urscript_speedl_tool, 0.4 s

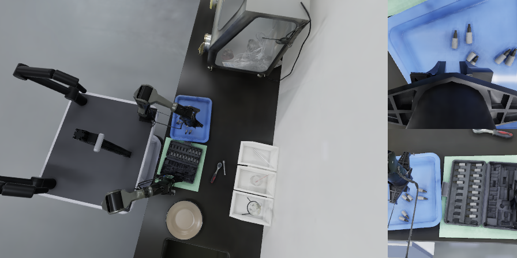R -127 1307 40, 10 94 34, 99 -5 -15, 0. L 5 1278 365, 14 99 -3, -91 14 40, 21. Camera 1337, 1 97 26, 100 -1 0

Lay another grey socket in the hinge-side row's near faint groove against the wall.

speedl(in_tool([0.000, -0.001, 0.000, 0.00, 0.00, 0.00]), a=5) # right
rq_move(255) # right
speedl(in_tool([0.013, -0.012, 0.017, -0.03, 0.00, 0.03]), a=5) # left
rq_move(191) # left
